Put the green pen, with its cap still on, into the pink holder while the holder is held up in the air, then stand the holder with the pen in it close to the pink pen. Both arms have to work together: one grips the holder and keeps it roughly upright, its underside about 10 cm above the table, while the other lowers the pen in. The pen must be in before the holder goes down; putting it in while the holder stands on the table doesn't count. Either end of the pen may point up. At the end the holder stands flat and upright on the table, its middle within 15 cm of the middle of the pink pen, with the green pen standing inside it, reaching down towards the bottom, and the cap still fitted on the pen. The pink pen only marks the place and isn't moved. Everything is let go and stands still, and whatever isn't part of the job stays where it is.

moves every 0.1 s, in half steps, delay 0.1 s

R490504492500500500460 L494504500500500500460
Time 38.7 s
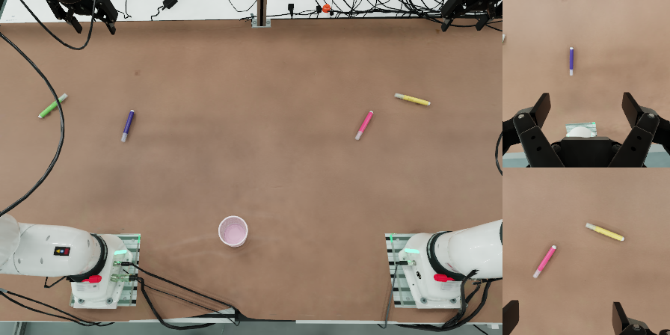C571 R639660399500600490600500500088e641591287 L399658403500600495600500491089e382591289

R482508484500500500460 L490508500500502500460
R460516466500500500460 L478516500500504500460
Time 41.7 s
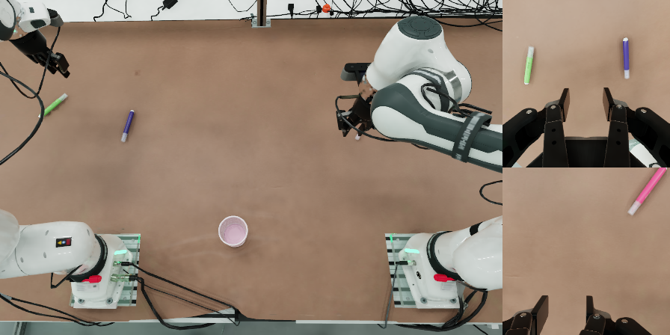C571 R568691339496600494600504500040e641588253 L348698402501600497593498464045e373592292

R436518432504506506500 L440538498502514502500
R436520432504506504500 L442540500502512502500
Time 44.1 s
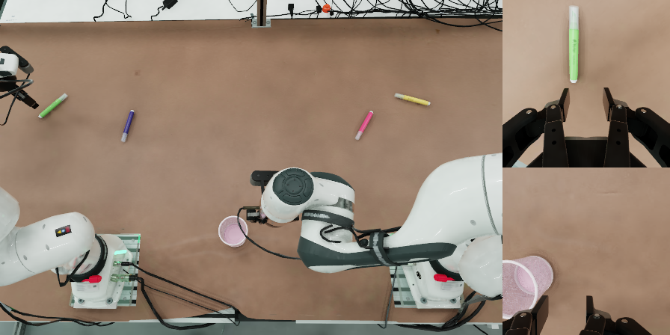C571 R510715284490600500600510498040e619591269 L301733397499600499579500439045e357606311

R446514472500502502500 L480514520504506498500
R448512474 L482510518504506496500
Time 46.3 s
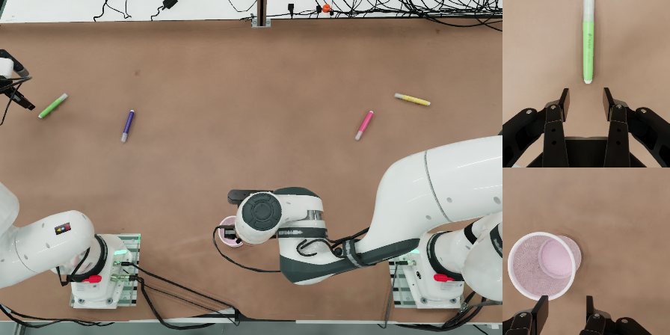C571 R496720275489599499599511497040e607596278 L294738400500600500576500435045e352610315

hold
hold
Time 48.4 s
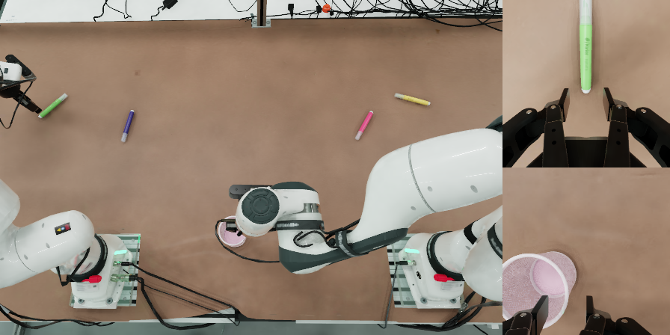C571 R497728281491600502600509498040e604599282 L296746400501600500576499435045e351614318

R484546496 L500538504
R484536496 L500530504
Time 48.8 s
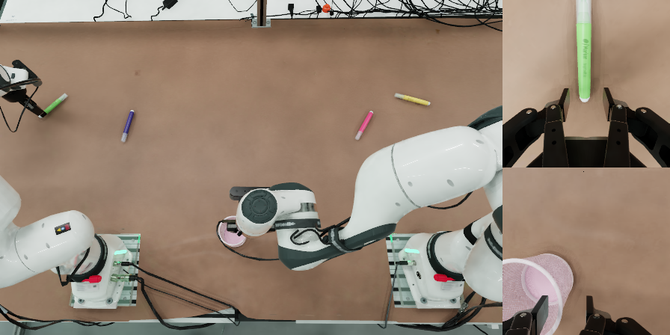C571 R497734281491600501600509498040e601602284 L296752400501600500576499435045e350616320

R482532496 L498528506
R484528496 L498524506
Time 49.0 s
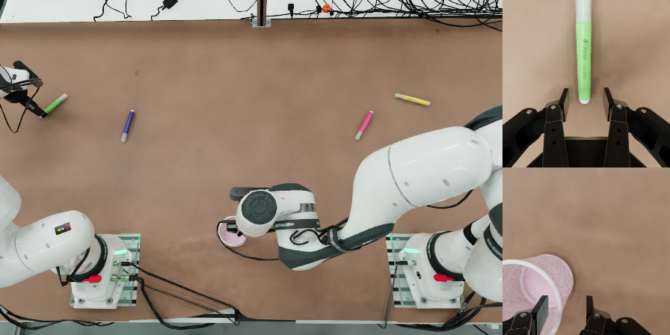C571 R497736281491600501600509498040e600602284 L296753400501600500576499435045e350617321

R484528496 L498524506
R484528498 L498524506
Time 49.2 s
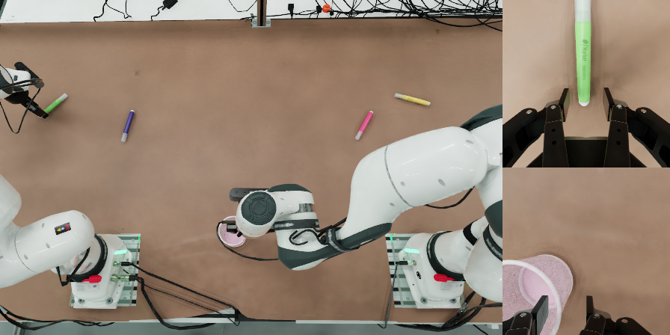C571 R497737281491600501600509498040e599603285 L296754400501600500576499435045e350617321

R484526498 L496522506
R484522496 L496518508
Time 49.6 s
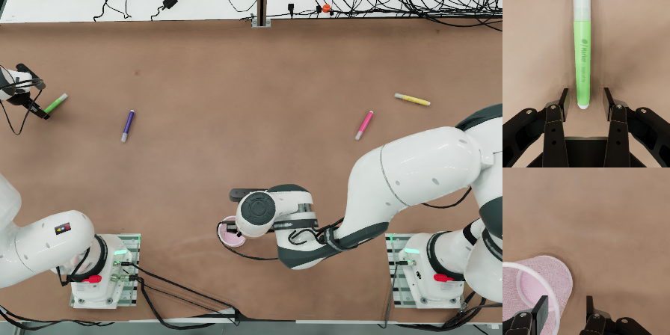C571 R496739281491600501600509498040e598604285 L296756399501600500576499435045e350618322

R486512498 L498510508
R486512498 L498510508
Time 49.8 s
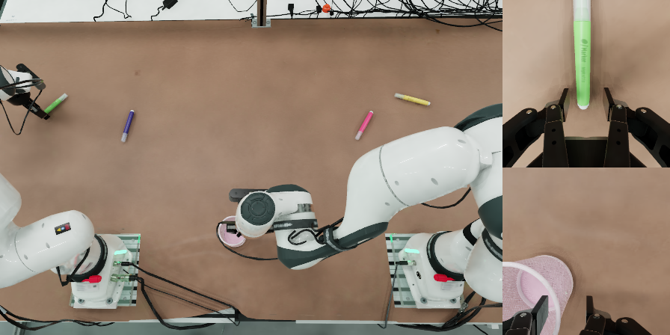C571 R496739281491600501600509498040e598604285 L296756400501600500576499435045e350618322

R490512498 L496510508
R492510498 L496508506
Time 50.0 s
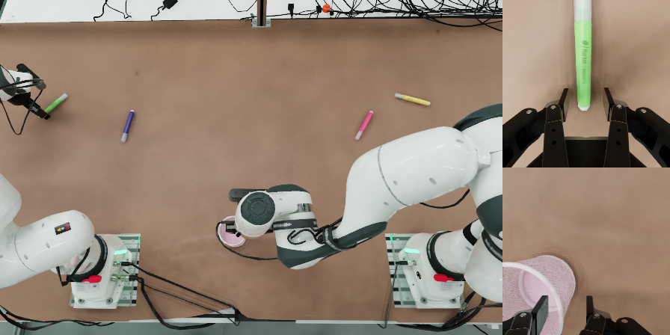C571 R495740281490600500599510497040e597604286 L296757400501600500576500435045e350619322

R496506498 L498504504
hold
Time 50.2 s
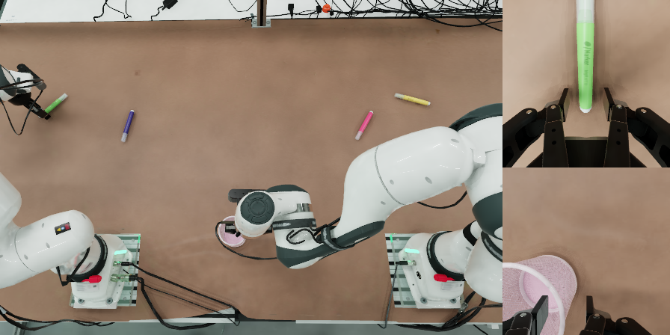C571 R495741281490599500599510497040e597605286 L296757400500600500576500435045e349619322

hold
R500496500
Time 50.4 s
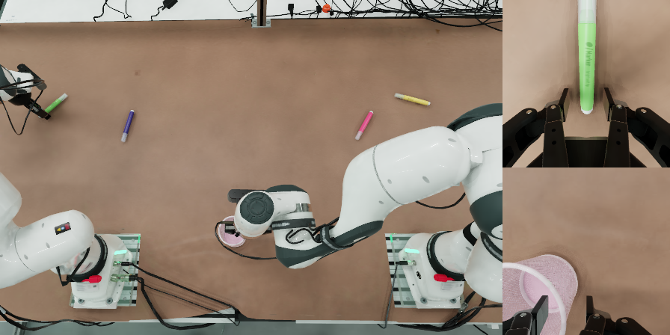C571 R494741281490599499599510497040e596605286 L296758401500600500576500435045e349620323

R502496500
R502496500
R504498502
R504498502
R504498502
R504498502
R504498502
R504498502
R504498502
R504498500
R504498500
R504498500
R504498500
R504498500
R504498500502500502460 L502498498500502500460
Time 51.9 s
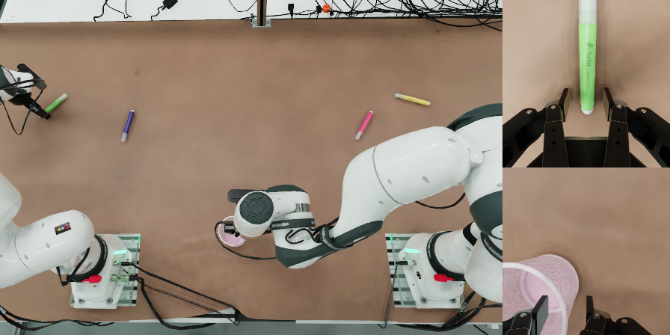C571 R494741281489599499599511497040e596605286 L296758401500600500576500435045e349620323

R504498500502500502460 L502498498500502500460
R504498500500500502461 L502498498500502500460
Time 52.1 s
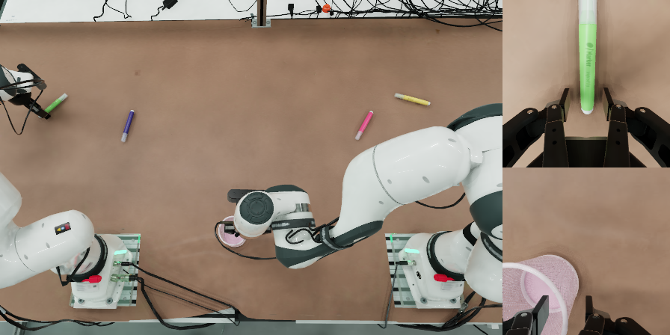C571 R494741281489599500599511497030e596605286 L296758401500600501576500435036e349620323

R504498500500500502479 L502500496500502500473
R502498500500500500493 L502500494498502500484
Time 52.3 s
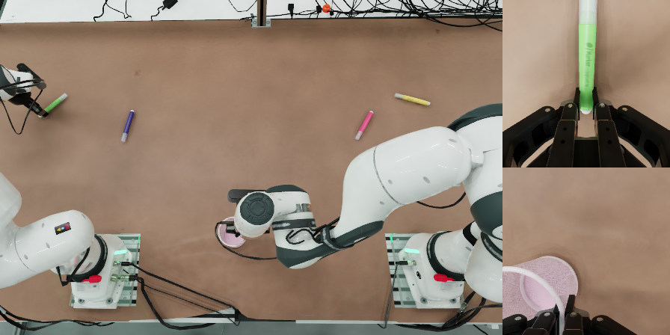C571 R494741281489599500599511497007e596605286 L295757401500600501576500435016e349619323

R500498500500500500493 L502500494498502500484
R498498500500500500493 L502500496498502500484
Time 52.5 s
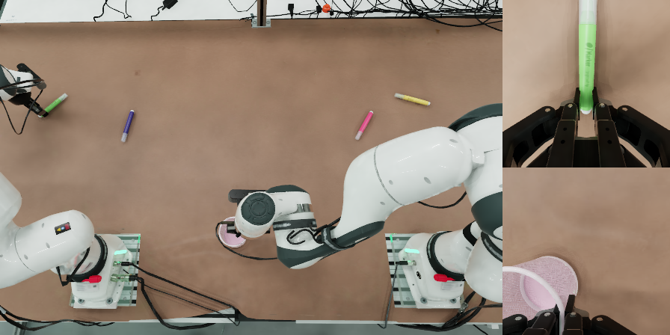C571 R495741281489599500599511497007e597605286 L296757401500600501576500435016e349619323

L502500496
L502500496
L502500496
L502500496
L502500496
L500500496
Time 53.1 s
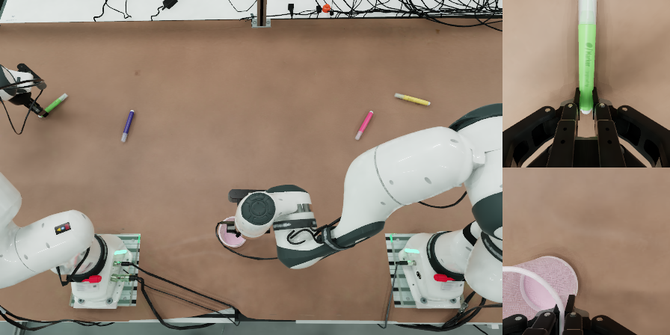C571 R495741281489599500599511497007e597605286 L296757401500600501576500435016e349619323

hold
hold
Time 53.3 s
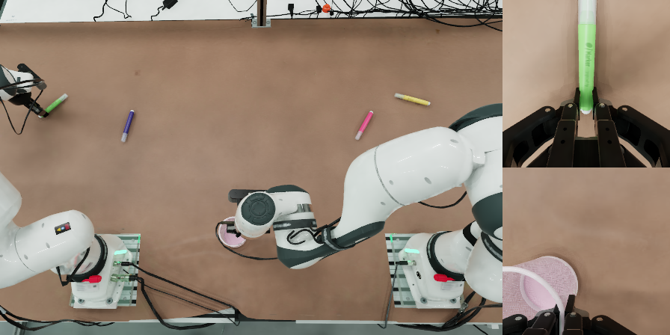C571 R495741281489599500599511497007e597605286 L296757401501600500576500435016e349619323

R500490500 L498486498498498500490
R500482500 L498474498
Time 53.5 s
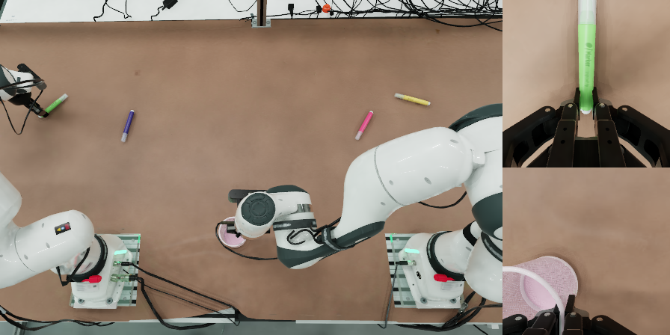C571 R495741281489599500599511497007e597605286 L296757401501600500576499435016e349619322

R500462502 L512446496492492498490
R504446504 L524422494486488496490
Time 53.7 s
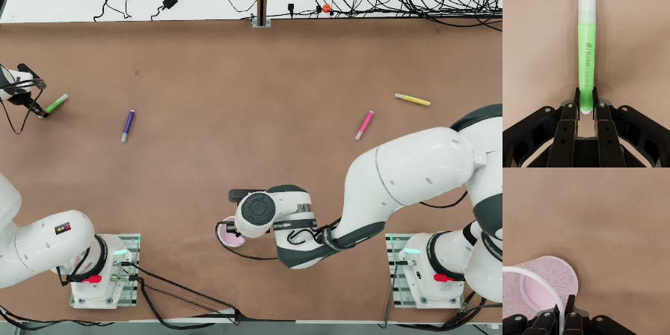C571 R494740281488599501599512497007e597604285 L297756400502600499576498435016e349618322

R510444512 L546420490480482494490
R516446520 L558424490476478496490
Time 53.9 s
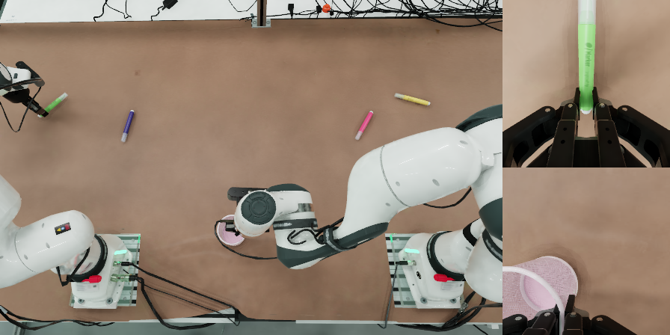C571 R494736282488599501599512496007e599603284 L300751398505600495577493437016e351616320

R520456526 L558440490476478498490
R524472538 L562456490476478498490
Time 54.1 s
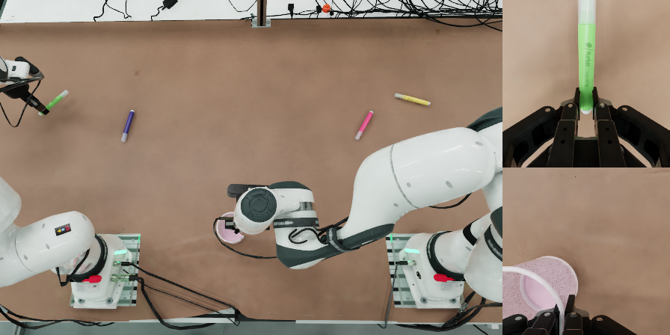C571 R494731284488599502599512496007e601601283 L308744396509599488580485442016e354613319

R528482544494496498493 L562464490476478498490
R530488548494496498493 L562468488476478498490
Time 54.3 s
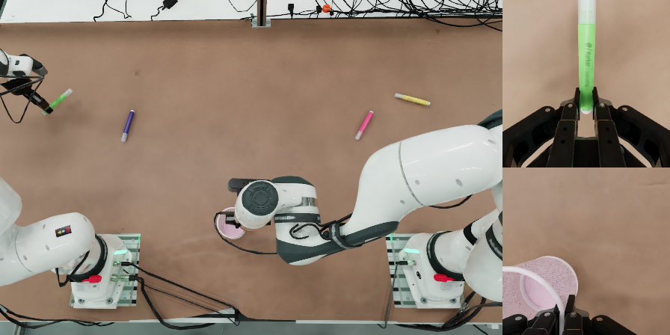C571 R495729287488599503599512496006e603600283 L313742395512598483582481445016e356612318

R532490550494496498493 L564466490476478498490
R532488550496496498493 L566462492476478496490
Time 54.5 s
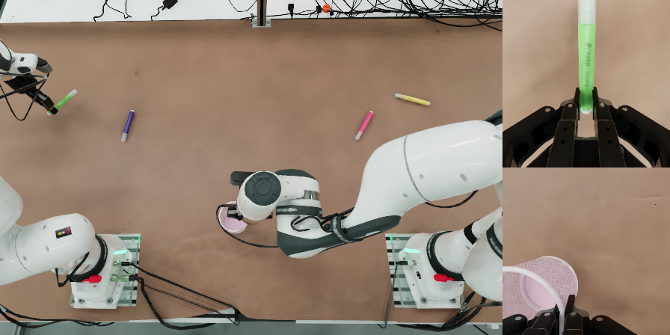C571 R496729292488599502599512496006e604599284 L319740393515596477583475451016e357611318

R530488548496496498493 L570460494476476496490
R524490530496496498493 L546472504484482498490
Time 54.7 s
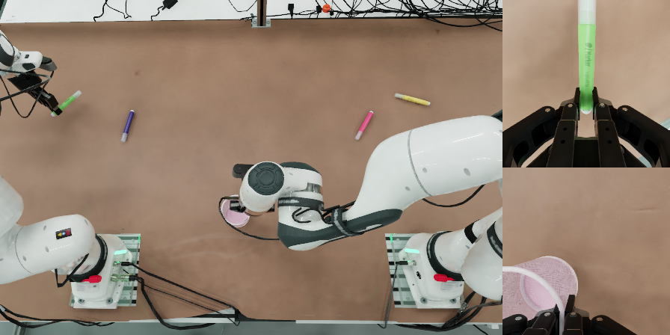C571 R498728296488599502599512496006e606599284 L325737390518594471585470456016e359610318

R524490530496496498493 L550472506486480496490
R526488532494496498493 L560472506484478494490
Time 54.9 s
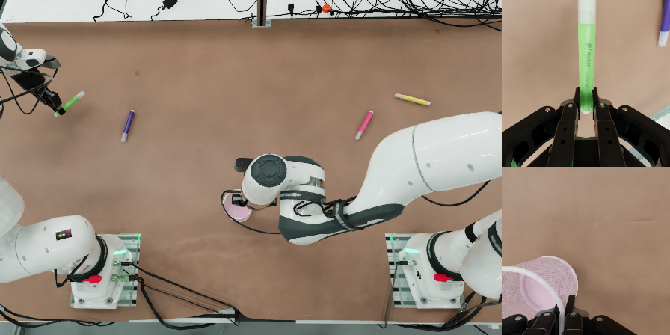C571 R499727300488599503599512496006e607598285 L330734388520592465586467461016e360610318

R528488540494496498493 L574468502480474492490
R530486550494496498493 L584464504480474492490
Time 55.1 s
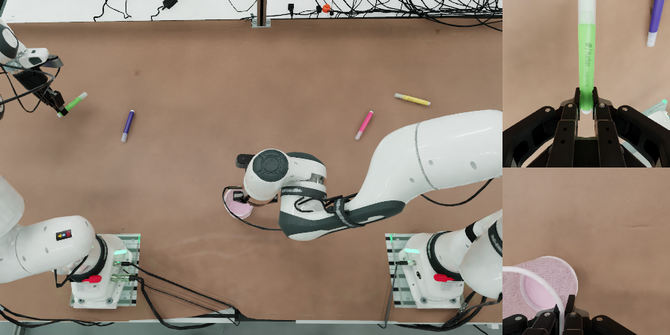C571 R501726304488599502599512496006e608598285 L335732386524589461587462468016e361610318

R530486552496496498493 L588462506480474492490
R530486552496496498493 L588462506478474492490
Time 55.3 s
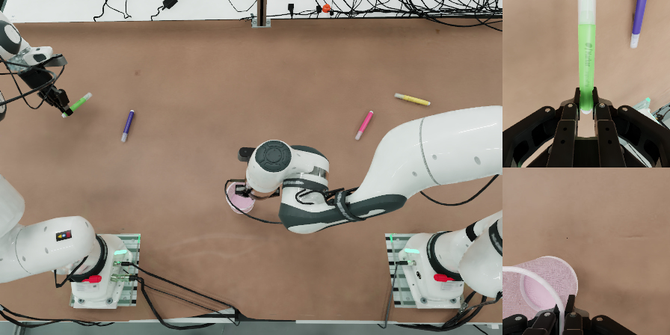C571 R502726307488599502599512496006e609598285 L340730385527586457587459473016e362610319

R528486550496496498493 L588462504478474492490
R528486550496496498493 L586464504478474490490
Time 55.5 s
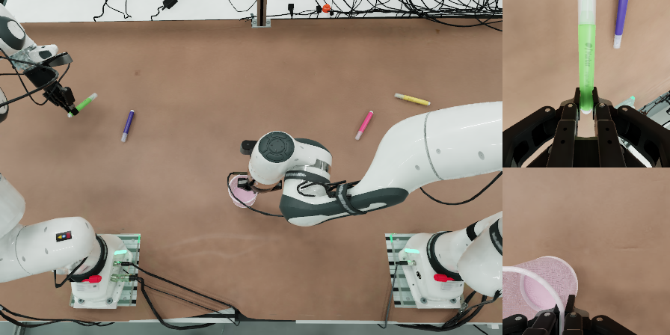C571 R504725312488599502599512496006e610597286 L347727383531583453587456480016e363610319

R526486550494496498493 L586464504478472490490
R526486552494496498493 L586466504478472492490
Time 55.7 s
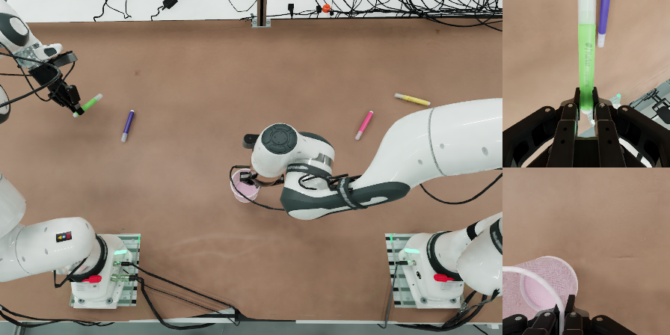C571 R505724316488599502599512496006e611597286 L354724381536578449587452487016e364610319

R524486554494496498493 L586466504478472492490
R522486556 L588466506478474492490
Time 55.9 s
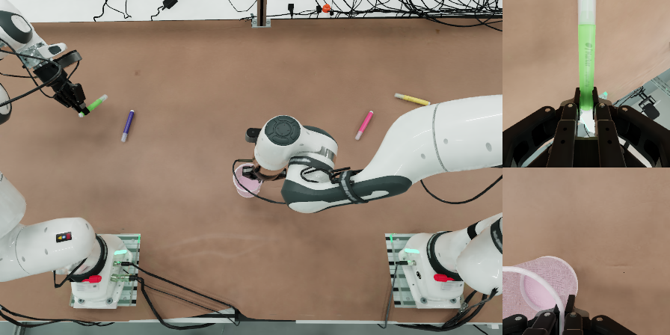C571 R508723321489599502599512496006e612597287 L363720379542573446586448497016e364610319

R520484556496496500493 L590464504478474492490
R516484558494496500493 L590464504478474492490
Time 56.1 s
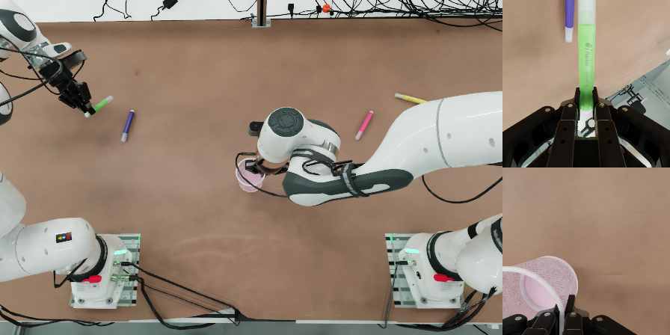C571 R509722324489599502599511496006e613596287 L368718378546569444584446503016e365610319

R516484558494496500493 L590464504478474492490
R516484558494496500493 L590464502476474492490
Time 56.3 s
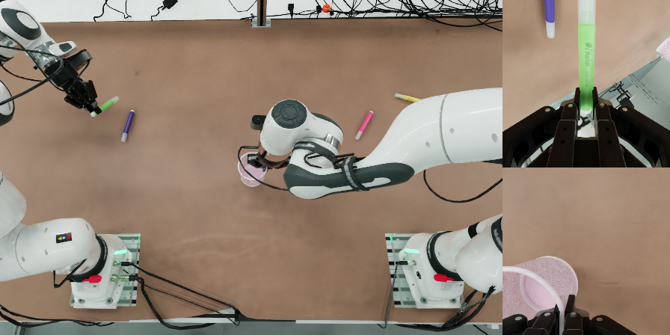C571 R511721330489599503599512496006e614596288 L376715376551563441582444512016e366610319

R516484558494496500493 L590464498476474492490
R516484556494496500493 L590466496476474492490
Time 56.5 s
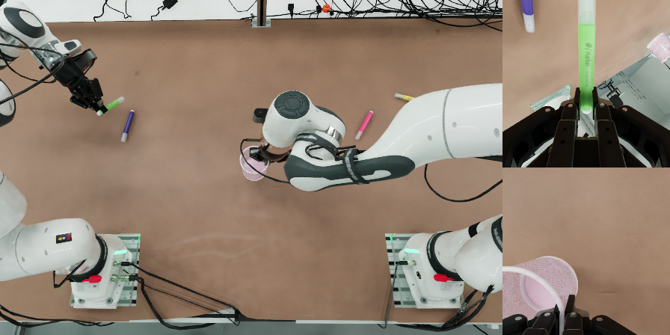C571 R513720334488599503599512496006e615596289 L383712375556557440580443520016e366610320

R516484556494496500493 L592468494476472494490
R514486556494496500493 L592466492476472494490
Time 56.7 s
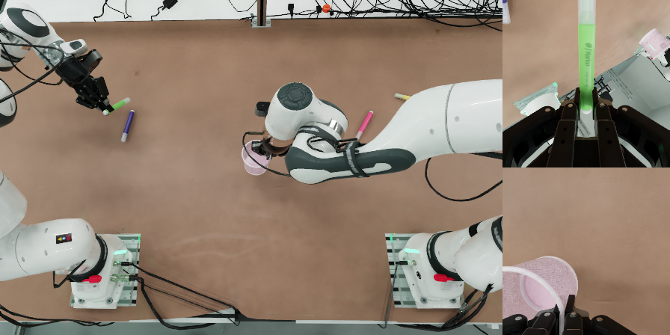C571 R514719338489599503599512496006e615596289 L388710374559553439578442526016e367609319

R514486558494496500493 L592464490476472494490
R514488554492496500493 L592464490476474492490
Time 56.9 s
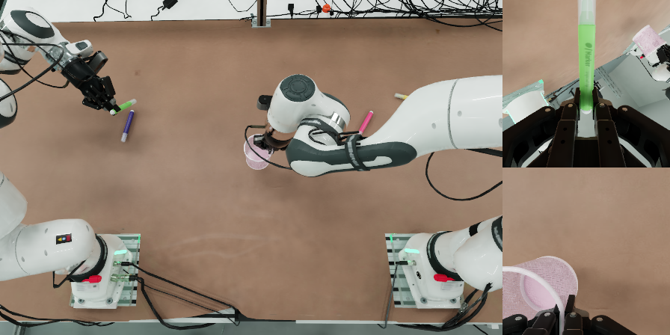C571 R516718343489599504599511496006e616596290 L396706372565546439574443535016e368609319

R512490552492496500493 L592464490476474492490
R510492550492496500493 L592464490474474492490
